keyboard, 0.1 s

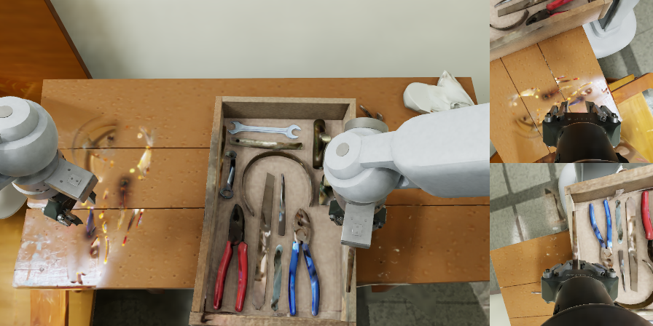R 205 830 220, 16 99 -3, -96 17 21, 14. L -293 805 248, 0 100 0, -42 0 -91, 40. Camera 943, 0 92 40, 100 0 0

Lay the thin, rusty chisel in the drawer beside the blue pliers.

R> a9 s7 q3 x14
